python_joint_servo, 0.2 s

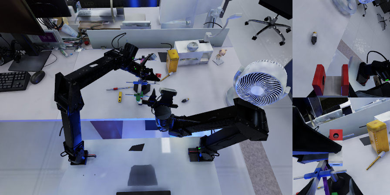R joints 71 74 24 44 68 26, 247 -86 204, 100 5 -7, 3 -94 -35, 38. L joints -35 112 98 -40 51 -5, 311 -82 211, -17 -85 -49, -65 -28 71, 28. Camera -195 -25 835, 54 0 -84, -3 -100 -1
right.servo_j([1.240, 1.289, 0.420, 0.773, 1.189, 0.450])
right.gripper.move(0.038)
left.servo_j([-0.605, 1.948, 1.717, -0.703, 0.887, -0.086])
left.gripper.move(0.028)

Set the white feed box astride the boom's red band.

right.servo_j([1.189, 1.311, 0.428, 0.797, 1.137, 0.438])
right.gripper.move(0.039)
left.gripper.move(0.000)
